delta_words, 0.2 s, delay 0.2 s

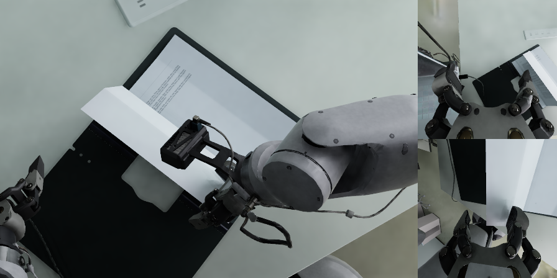R 3 776 56, -47 87 -13, 54 41 74, 85. L -297 693 85, -29 58 76, 93 -3 37, 121. Camera 929, 0 98 19, 100 0 0

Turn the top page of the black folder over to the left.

R left 33 down 36 near 40 tipnear 1 tipleft 1 open 9
